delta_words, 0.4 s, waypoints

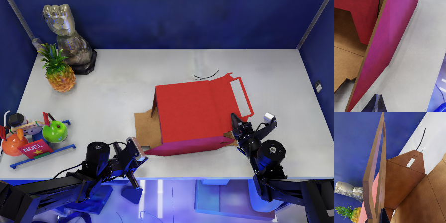R 216 703 408, -32 9 94, 42 91 6, 3. L -74 799 303, 76 50 42, 49 0 -87, 0. Camera 846, 0 85 52, 100 0 0

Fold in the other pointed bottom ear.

R right 3 up 1 away 1 cw 1 close 3 L left 1 down 6 away 3 ccw 1
